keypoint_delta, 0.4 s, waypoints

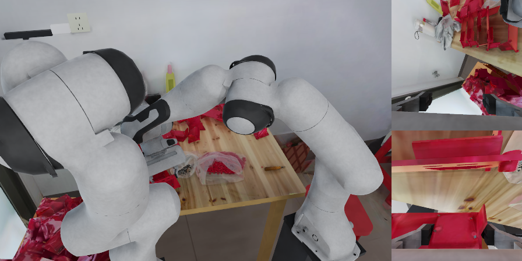R -113 807 731, 35 75 -57, 85 1 53, 68. L -378 639 698, -38 74 56, 44 67 -60, 78. Camera 887, 0 62 79, 100 0 0

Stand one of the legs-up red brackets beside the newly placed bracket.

R497525504502500501493502495 L500500500502503497498497503
